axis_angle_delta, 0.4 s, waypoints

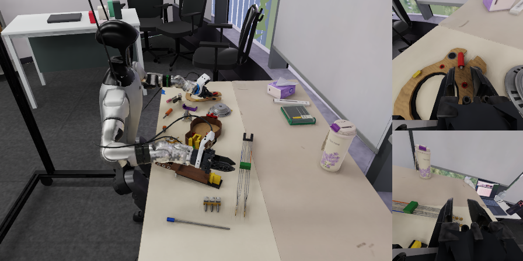R 376 -325 166, 97 -17 -16, -13 -96 25, 28. L 352 379 32, 69 51 -51, 55 -83 -8, 28. Camera 257 -963 768, 1 81 -59, 100 -2 0

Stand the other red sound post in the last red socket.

right position: 0.0 0.0 0.0; rotation: 0.07 -0.83 0.55 0.1; gripper: 2.8
left position: 1.6 1.4 -1.1; rotation: 0.99 -0.01 -0.11 0.8; gripper: 2.8
